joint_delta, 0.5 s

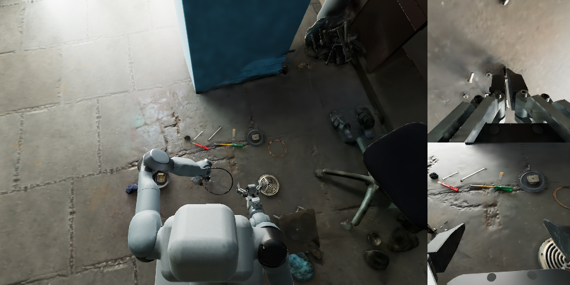R joints -115 72 28 122 11 -13 3, 296 -216 228, 80 11 -59, 14 -99 2, 101. L joints -4 -80 105 -72 58 -27 28, 352 46 10, 1 0 -100, 64 77 1, 5. Camera 77 -24 1554, 33 0 -94, 0 -100 0

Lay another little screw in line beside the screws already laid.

L506503490500508496503495
